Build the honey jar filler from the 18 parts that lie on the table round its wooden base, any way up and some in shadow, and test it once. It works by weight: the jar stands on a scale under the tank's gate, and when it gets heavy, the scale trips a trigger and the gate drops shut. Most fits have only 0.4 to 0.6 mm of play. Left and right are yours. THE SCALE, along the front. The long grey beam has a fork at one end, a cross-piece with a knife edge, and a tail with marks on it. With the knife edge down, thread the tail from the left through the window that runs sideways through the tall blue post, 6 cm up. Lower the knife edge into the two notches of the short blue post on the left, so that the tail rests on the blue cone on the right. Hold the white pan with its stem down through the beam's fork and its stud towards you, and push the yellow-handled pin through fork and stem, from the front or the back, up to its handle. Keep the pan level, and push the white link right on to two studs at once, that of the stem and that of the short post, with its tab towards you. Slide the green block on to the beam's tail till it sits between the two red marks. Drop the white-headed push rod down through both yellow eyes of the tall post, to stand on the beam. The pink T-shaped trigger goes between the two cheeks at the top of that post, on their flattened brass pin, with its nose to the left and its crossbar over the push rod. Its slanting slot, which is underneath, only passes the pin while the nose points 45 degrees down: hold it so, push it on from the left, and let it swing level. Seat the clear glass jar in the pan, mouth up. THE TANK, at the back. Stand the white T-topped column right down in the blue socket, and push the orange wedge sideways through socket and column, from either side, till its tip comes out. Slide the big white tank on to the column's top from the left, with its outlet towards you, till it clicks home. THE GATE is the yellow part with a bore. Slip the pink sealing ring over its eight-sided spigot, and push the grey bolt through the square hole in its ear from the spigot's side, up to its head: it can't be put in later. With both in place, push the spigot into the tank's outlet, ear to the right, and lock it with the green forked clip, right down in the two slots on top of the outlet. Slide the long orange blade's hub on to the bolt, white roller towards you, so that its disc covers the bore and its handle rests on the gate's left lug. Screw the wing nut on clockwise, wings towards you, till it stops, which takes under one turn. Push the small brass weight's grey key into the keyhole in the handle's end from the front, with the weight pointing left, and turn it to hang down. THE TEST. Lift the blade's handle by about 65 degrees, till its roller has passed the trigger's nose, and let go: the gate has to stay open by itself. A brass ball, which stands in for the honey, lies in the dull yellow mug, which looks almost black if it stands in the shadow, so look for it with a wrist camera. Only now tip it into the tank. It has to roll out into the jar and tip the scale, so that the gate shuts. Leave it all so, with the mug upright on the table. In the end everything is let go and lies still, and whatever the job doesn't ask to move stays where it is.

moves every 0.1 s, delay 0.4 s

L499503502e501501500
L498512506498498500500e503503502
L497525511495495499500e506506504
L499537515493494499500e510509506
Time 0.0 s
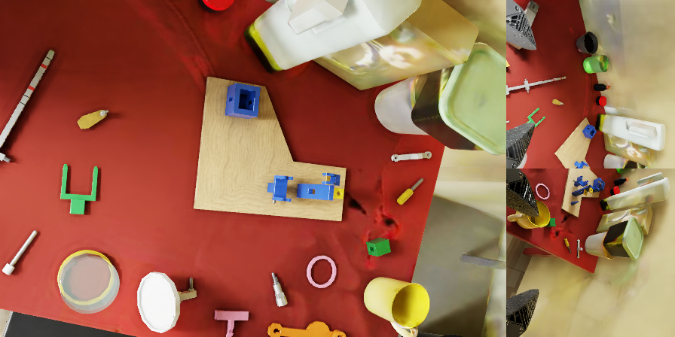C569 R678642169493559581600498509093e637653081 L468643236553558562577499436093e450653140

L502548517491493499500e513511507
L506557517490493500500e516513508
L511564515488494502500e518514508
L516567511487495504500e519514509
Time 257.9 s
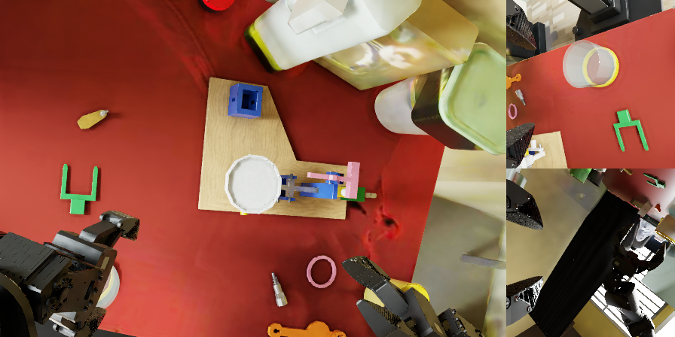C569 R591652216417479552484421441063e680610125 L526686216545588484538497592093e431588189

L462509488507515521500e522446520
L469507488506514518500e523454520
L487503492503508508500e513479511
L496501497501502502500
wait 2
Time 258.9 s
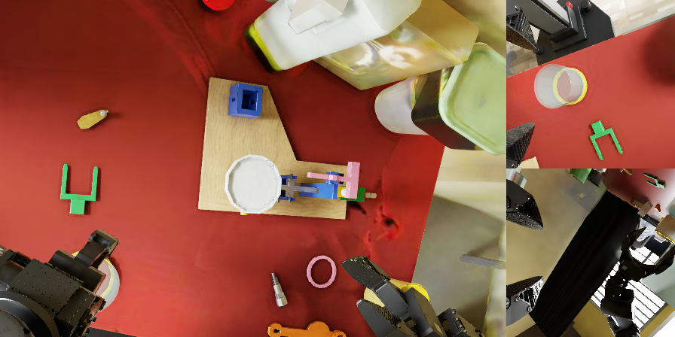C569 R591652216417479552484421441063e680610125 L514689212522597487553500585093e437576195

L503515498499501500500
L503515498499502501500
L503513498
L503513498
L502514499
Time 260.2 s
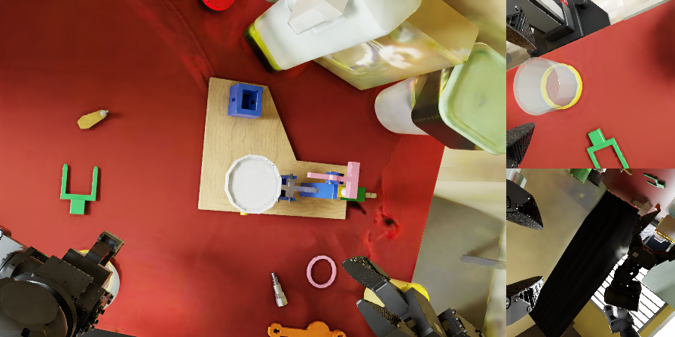C569 R591652216417479552484421441063e680610125 L517704210521597486555500583093e444582205

L501504499500500500460
L501501499500500500460
L500500500500500500460
L500500500500500500460
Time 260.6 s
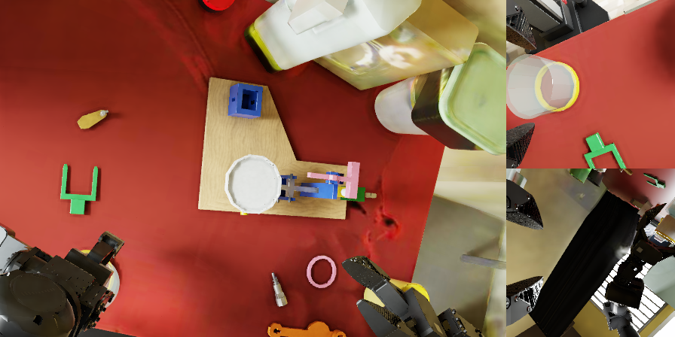C569 R591652216417479552484421441063e680610125 L518708209521597485555501583091e446584208

L500500500500500499460
L501500500500500499460
L500495500
L500489500
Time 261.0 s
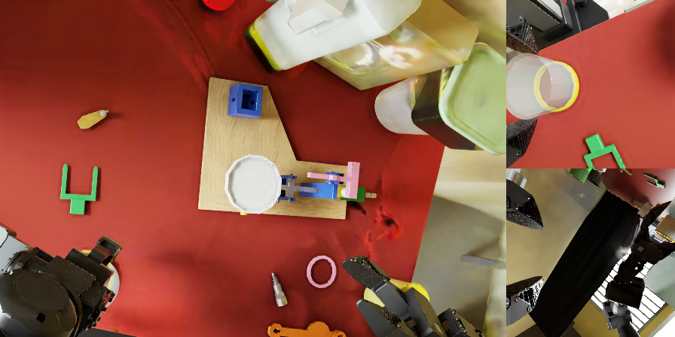C569 R591652216417479552484421441063e680610125 L518709209521597486555501583080e447584208

L501473500
L501460500
L503471502
L502489503
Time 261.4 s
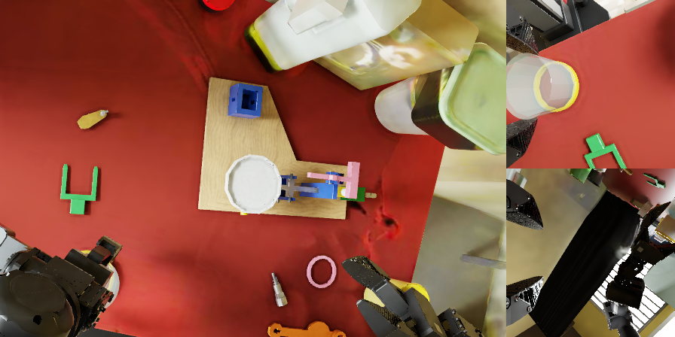C569 R591652215417479552484421441063e680610125 L518705209521597485555501583080e444582205

hold
hold
hold
hold
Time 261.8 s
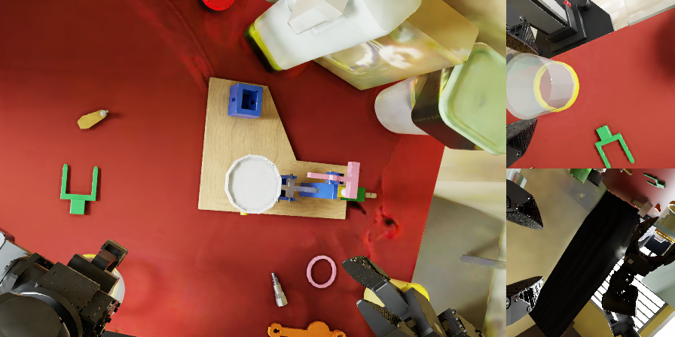C569 R591652215417479552484421441063e680610125 L518697209521597486555500583080e441579201

R496507498493504503500e500502496
R488522492478511509500e500505488
R484529485473512510500e500506486
R488518486484505506500e500503492
R496505495496501502500
